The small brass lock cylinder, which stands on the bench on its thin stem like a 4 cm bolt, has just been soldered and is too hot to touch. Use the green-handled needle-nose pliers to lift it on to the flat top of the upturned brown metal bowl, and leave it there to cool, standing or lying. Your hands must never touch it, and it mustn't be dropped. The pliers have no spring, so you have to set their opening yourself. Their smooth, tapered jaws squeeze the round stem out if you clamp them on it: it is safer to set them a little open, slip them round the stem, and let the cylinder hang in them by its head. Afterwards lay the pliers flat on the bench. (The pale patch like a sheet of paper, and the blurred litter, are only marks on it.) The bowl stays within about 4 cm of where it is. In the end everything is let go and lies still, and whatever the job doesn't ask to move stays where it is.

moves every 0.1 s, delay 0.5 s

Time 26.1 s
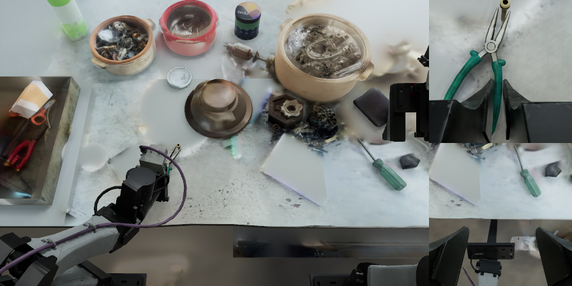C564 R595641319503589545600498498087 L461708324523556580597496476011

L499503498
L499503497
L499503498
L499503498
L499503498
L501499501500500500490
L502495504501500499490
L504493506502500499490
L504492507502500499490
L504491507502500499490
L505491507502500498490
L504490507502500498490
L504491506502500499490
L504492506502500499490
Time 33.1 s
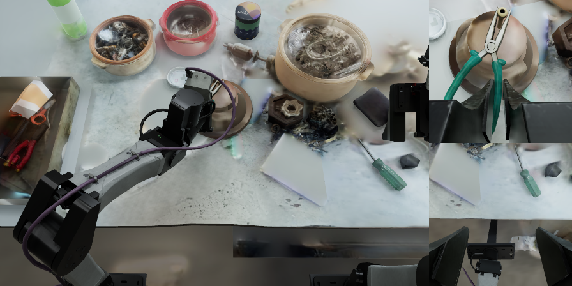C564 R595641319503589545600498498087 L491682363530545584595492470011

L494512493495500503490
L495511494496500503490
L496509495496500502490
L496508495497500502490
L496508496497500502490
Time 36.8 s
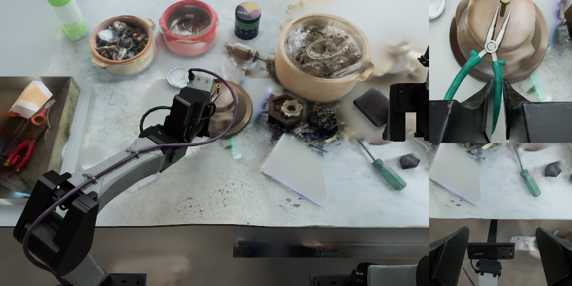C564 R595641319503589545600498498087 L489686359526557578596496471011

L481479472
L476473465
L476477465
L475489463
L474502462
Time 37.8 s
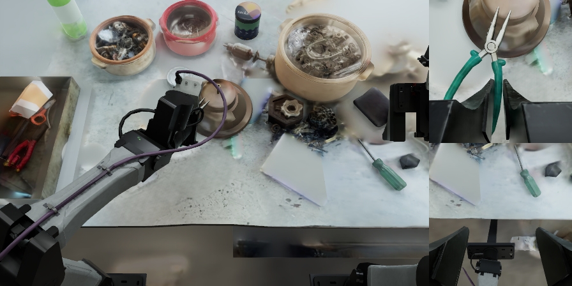C564 R595641319503589545600498498087 L480678346523563574596498471011

L493519491510500493490
L495519492511500492490
L499507498510500493490
L502504503510500493490
L504502506511500493490
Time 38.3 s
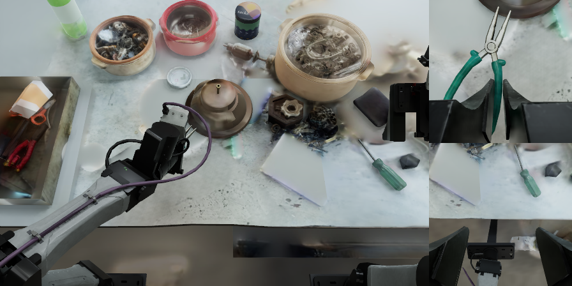C564 R595641319503589545600498498087 L471691332521568570596500471011

L502509503509500494490
L501509502506500496490
L502508504505500496490
L503506505505500496490
L502508504505500497490
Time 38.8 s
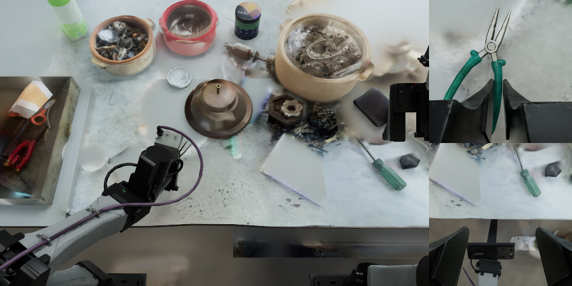C564 R595641319503589545600498498087 L468702328523564573596499471011

L501508502504500498490
L501506502504500498490
L501505502504500497490
L501505502504500498490
L500507501503500498490
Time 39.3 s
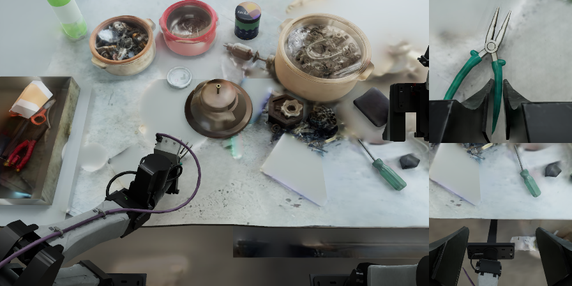C564 R595641319503589545600498498087 L468707328524561575596498471011

L500503501503500498490
L499503499
L498503498
L498502498
L498502498
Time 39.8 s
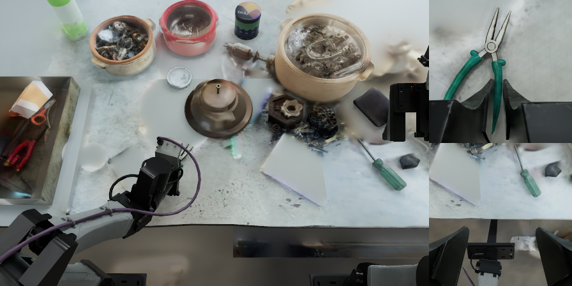C564 R595641319503589545600498498087 L468710328525560576596497471011

L498503498
L498502498
L498502497
L498503497
L498503497
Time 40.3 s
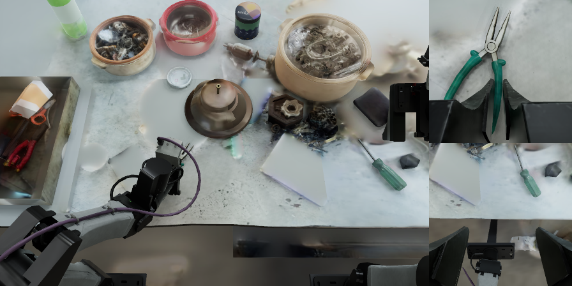C564 R595641319503589545600498498087 L469711329525559577596497471011

L498502497
L498502497
L498502497
L498502497501500499522
L498502497501500499522
L498502498500500500518
L498503497
L498504497
L497504497
L497504497
L497491497
L497479497
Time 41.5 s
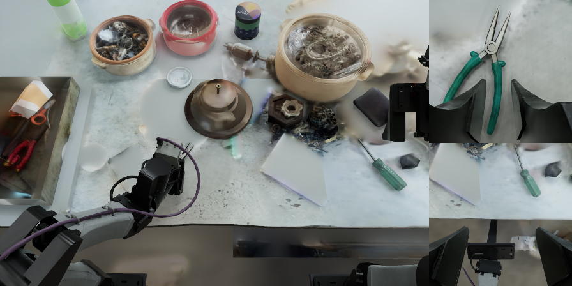C564 R595641319503589545600498498087 L469710329526558577596496471032

L494466491499500500517
L491456487500500500517
L481456473498500501540
L473460461495500503539
L477479467493500505527
L484497477492500505506
L490514486491500506500
L492515489492500505500
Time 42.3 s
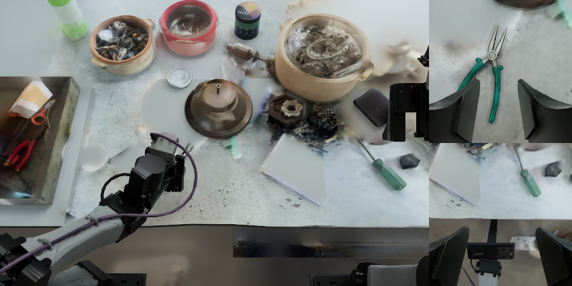C564 R595641319503589545600498498087 L468698328528553580595495470054

L494510493495500504500
L495507494496500503500
L496506495496500503500
L496506495497500502500
L497505496497500502500
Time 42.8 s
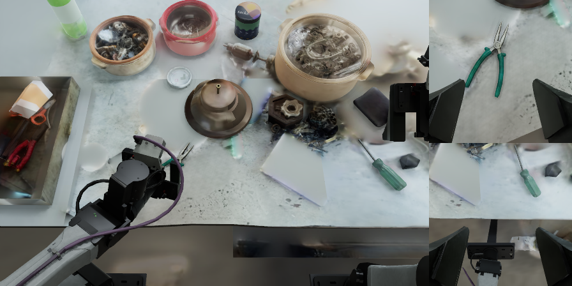C564 R595641319503589545600498498087 L464688321527554580595495471087

L497504496497500502500
L497504496497500502500
L497504496497500502500
L497504496497500502500
L497504497
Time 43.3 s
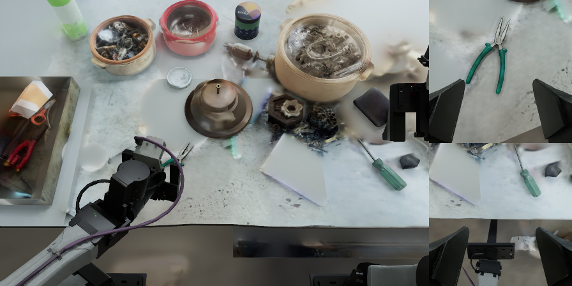C564 R595641319503589545600498498087 L463689320527556579595496471087

L498503497
L498501498
L498501498
L499501499
L499500499
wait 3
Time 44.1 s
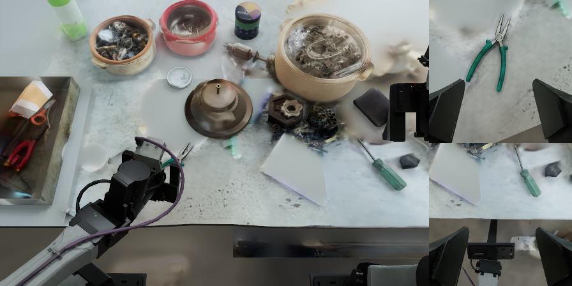C564 R595641319503589545600498498087 L463690319526557578596496471087

hold
hold
hold
hold
hold
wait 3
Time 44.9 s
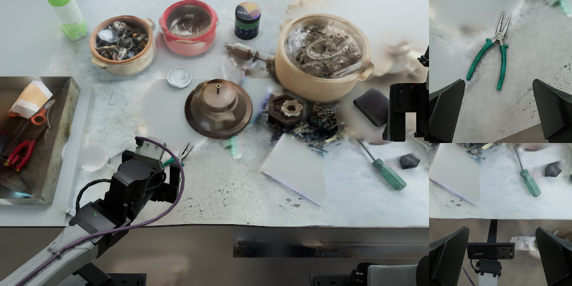C564 R595641319503589545600498498087 L462690319526558577596497471087

hold
hold
hold
hold
hold
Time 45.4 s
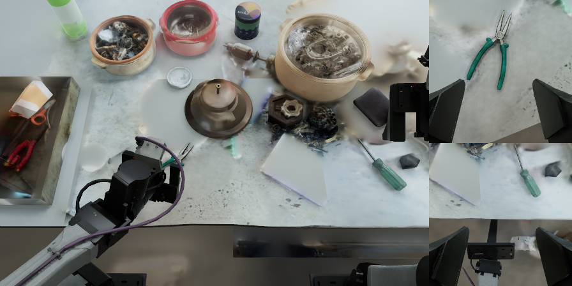C564 R595641319503589545600498498087 L462690319526559577596497471087

done
